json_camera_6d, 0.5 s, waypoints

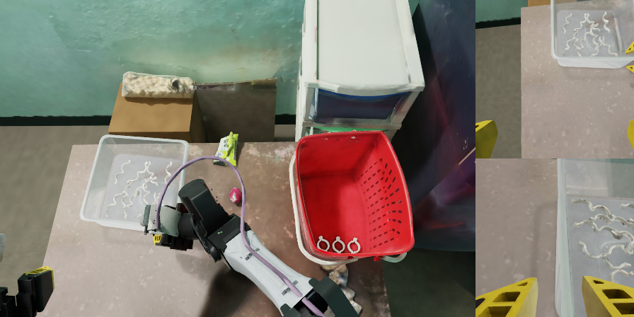R -182 159 797, -81 14 57, 7 -94 33, 32. L -361 182 553, 4 -24 97, 100 6 -2, 94. Camera 864, 1 -46 -89
{"right": {"position": [-0.182, 0.159, 0.797], "rotation": [-0.584, -0.306, -0.752, 0.070, -0.942, 0.329], "gripper": 0.032}, "left": {"position": [-0.361, 0.182, 0.553], "rotation": [0.053, -0.969, -0.242, 0.998, 0.060, -0.021], "gripper": 0.094}}

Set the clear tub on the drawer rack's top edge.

{"right": {"position": [-0.185, 0.157, 0.800], "rotation": [-0.576, -0.302, -0.760, 0.076, -0.945, 0.318], "gripper": 0.031}, "left": {"position": [-0.361, 0.182, 0.553], "rotation": [0.053, -0.969, -0.243, 0.998, 0.060, -0.020], "gripper": 0.094}}
